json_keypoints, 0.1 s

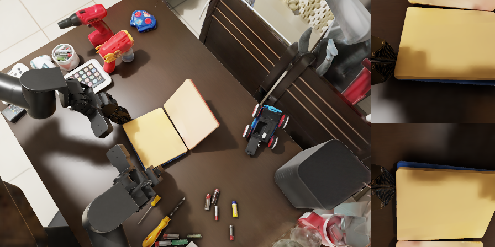R 295 -33 29, 38 17 -91, 92 -8 37, 0. L 315 190 29, 34 -23 -91, -92 9 -37, 0. Camera 268 -214 964, 20 26 -94, 79 -62 0
{"right": {"points": [248.8, -53.7, 137.5, 285.3, -32.0, 24.8, 303.8, -33.5, 32.3]}, "left": {"points": [273.4, 217.4, 138.2, 305.5, 190.7, 25.3, 323.9, 189.0, 32.7]}}

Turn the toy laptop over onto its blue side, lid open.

{"right": {"points": [252.9, -43.9, 135.0, 286.2, -21.7, 21.4, 304.9, -23.1, 28.4]}, "left": {"points": [275.3, 205.1, 133.6, 303.3, 177.3, 19.8, 322.0, 175.5, 26.7]}}
